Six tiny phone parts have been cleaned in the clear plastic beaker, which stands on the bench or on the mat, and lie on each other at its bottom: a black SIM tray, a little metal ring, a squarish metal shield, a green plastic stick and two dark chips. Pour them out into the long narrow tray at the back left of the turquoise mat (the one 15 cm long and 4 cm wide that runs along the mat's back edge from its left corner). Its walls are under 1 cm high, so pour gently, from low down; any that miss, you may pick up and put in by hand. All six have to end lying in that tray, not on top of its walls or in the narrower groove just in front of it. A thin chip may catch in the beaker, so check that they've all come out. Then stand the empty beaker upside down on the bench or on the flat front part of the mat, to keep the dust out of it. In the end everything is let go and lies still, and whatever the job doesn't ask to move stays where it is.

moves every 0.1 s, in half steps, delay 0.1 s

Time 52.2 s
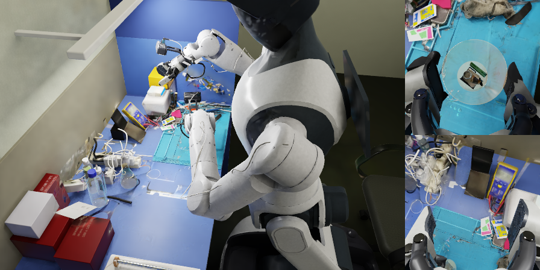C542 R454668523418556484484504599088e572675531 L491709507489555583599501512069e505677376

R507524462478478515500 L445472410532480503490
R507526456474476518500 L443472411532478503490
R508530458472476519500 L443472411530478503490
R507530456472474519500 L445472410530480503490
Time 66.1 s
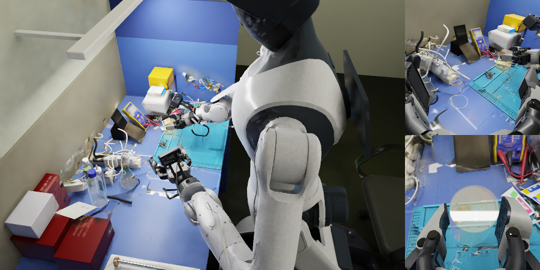C542 R463719513411543515521510597058e583661540 L465688440448488584585486551104e531673317

R585518497511490496490e537444518
R579526497511490495490e530458510
R558530497507494496490
R543536497505496496490
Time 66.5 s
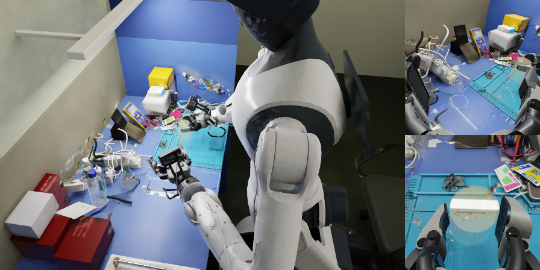C542 R478722513410543512514502599058e589652543 L465688440448488584585486551104e531673317

R523532499
R512530498
R502516499
R498508501
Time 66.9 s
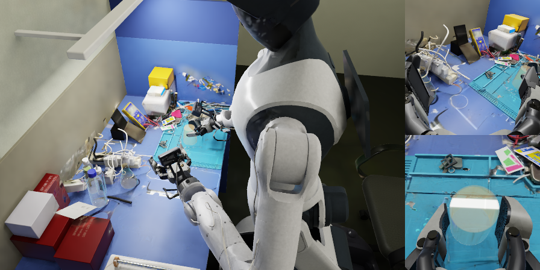C542 R483728512411544511513501599058e591653542 L465688440448488584585486551104e531673317

hold
hold
hold
hold
R501500502500500500533
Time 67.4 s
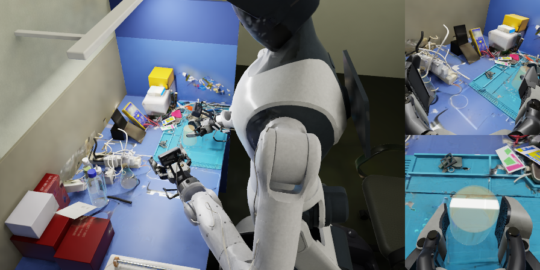C542 R482728512411543512513501599058e591653542 L465688440448488584585486551104e531673317

R501500502500500500533
R500500500500500500528
R502500499500500500509
hold
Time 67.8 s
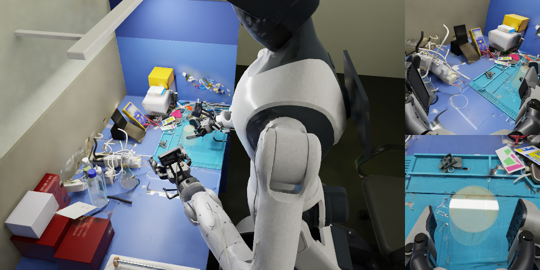C542 R482728512411543512513501599089e591653542 L465688440448488584585486551104e531673317

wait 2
R500490500500500500506
R500482500500500500506
R502462499500500500509
R504448499500500500506
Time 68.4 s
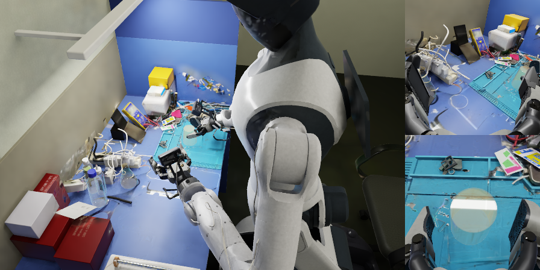C542 R483725513411544512514501599095e591651543 L465688440448488584585486551104e531673317

R505440494
R507442496
R505458494
R505474494e498474507
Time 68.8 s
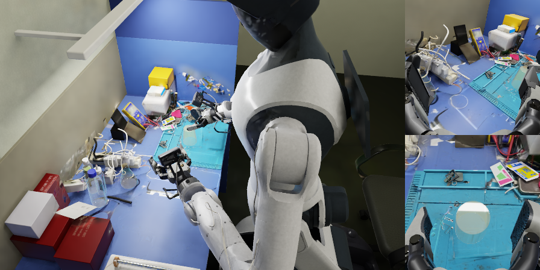C542 R483714513411543512514501599099e588641548 L465688440448488584585486551104e531673317

R503490497e506490500
hold
hold
hold
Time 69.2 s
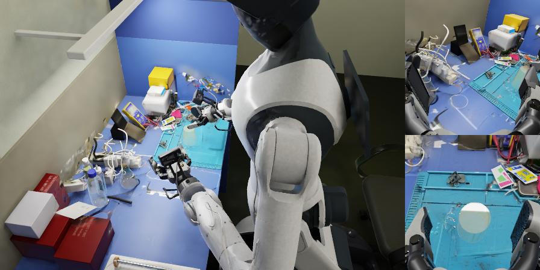C542 R484712512411543512513501599099e587638549 L465688440448488584585486551104e531673317

hold
R493500498498498494471
R486500496498498488471
R468496491499496475460
